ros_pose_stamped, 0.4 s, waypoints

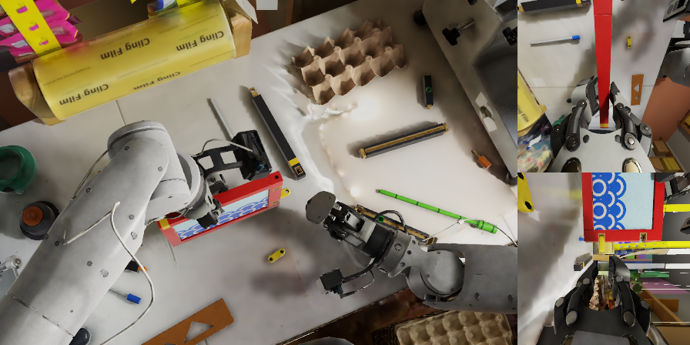R 393 -181 86, 79 61 1, 0 -1 100, 18. L 435 -20 196, 0 -26 -97, -100 2 0, 19. Camera 200 2 1063, 28 -12 -95, -39 -92 0
right_pose: {position: {x: 0.3931, y: -0.1808, z: 0.0858}, orientation: {x: 0.315, y: 0.630, z: 0.638, w: 0.311}}
right_gripper: {position: 0.0178}
left_pose: {position: {x: 0.4352, y: -0.0195, z: 0.1958}, orientation: {x: 0.695, y: -0.707, z: 0.092, w: 0.094}}
left_gripper: {position: 0.0192}

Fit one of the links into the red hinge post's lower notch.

right_pose: {position: {x: 0.3931, y: -0.1813, z: 0.0850}, orientation: {x: 0.315, y: 0.631, z: 0.637, w: 0.311}}
right_gripper: {position: 0.0181}
left_pose: {position: {x: 0.4352, y: -0.0195, z: 0.1838}, orientation: {x: 0.696, y: -0.706, z: 0.091, w: 0.089}}
left_gripper: {position: 0.0046}
